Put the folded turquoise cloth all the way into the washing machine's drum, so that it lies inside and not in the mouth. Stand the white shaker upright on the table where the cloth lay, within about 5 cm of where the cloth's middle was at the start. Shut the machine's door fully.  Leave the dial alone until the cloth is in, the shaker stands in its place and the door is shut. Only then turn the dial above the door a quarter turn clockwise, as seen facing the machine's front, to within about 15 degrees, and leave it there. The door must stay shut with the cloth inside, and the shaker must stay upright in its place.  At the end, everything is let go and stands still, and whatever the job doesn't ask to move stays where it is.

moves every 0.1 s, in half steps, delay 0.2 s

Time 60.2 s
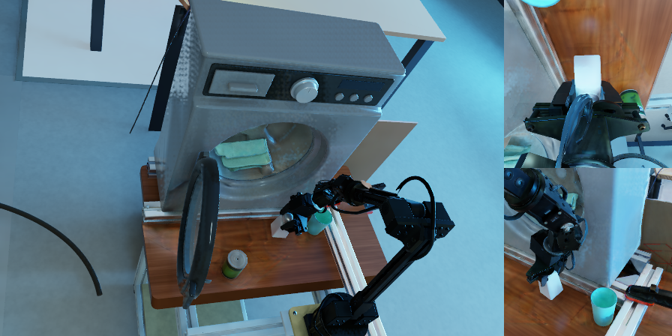C549 R586714388460592498508502400028

R497522497
R497520497
R497518497
R499516496
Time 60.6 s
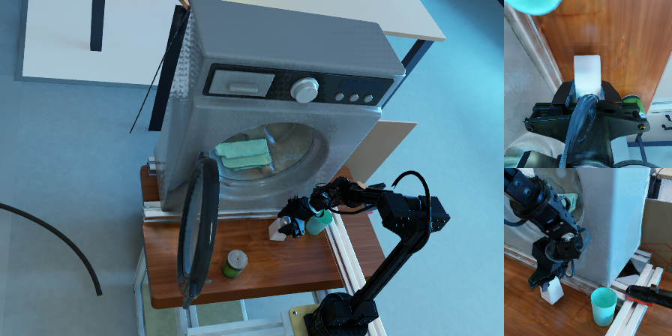C549 R586717388460592498508502400028

R499516496
R499518496
R497514497
R499510496499502501518
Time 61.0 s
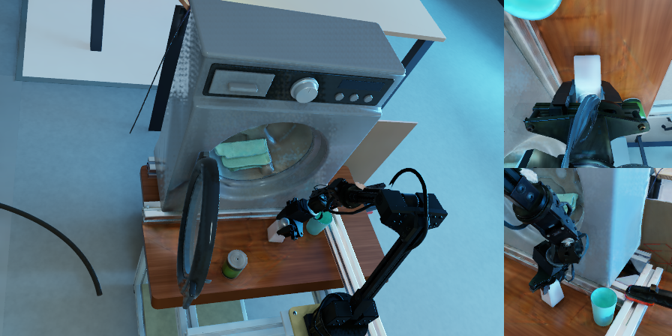C549 R586719387460591498508501400028

R497508497499502501518
R497506497499502501514
R500506497
R499506499
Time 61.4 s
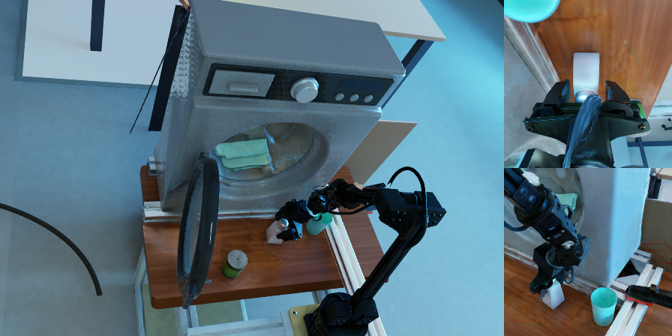C549 R586720387459591498508501400044

R500506497
R499504499
hold
hold
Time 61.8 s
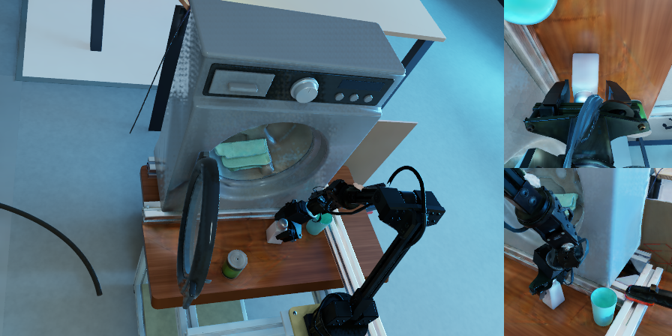C549 R585720387459591498507501400044

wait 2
R510476501
R521450501
R520424491501500496496
R508406483503500491500
R479404465506498486486
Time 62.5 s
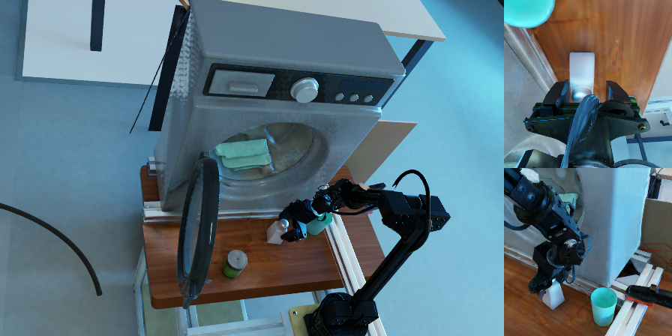C549 R588711385460592496506498400042

R454410452506500480488
R440412441506494480483
R443414438506494480488
R443414438507494482485
